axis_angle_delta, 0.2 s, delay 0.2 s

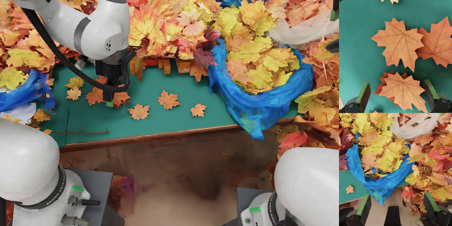R 347 -358 401, 49 -1 -87, 2 -100 2, 86. L 347 223 14, -23 12 -97, 97 -3 -24, 86. Camera -119 -9 703, 52 3 -85, 11 -99 3

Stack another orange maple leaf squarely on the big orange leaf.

left position: 0.1 2.8 4.7; rotation: -0.34 -0.30 -0.89 13.9; gripper: 8.5
